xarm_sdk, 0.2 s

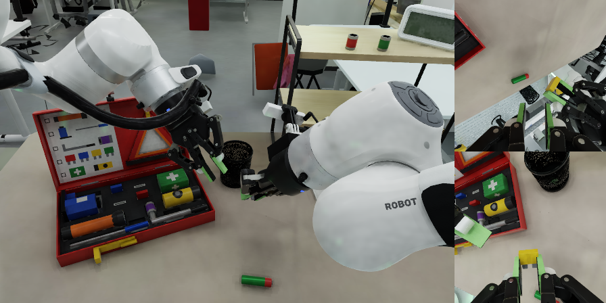R 349 -44 140, 40 41 -82, 25 -91 -33, 25. L 379 26 173, -45 -57 -69, 7 -79 61, 24. Camera -83 26 582, 79 -4 -61, -2 -100 3
right.set_servo_cartesian([349.3, -44.3, 140.3, -157.8, -28.0, 4.5])
right.set_gripper_position(261)
left.set_servo_cartesian([379.1, 25.9, 172.8, 138.3, 23.1, -14.1])
left.set_gripper_position(247)

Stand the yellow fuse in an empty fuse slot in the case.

right.set_servo_cartesian([345.2, -33.7, 146.3, -157.9, -30.2, 10.5])
right.set_gripper_position(0)
left.set_servo_cartesian([379.1, 24.9, 177.4, 135.6, 21.8, -21.0])
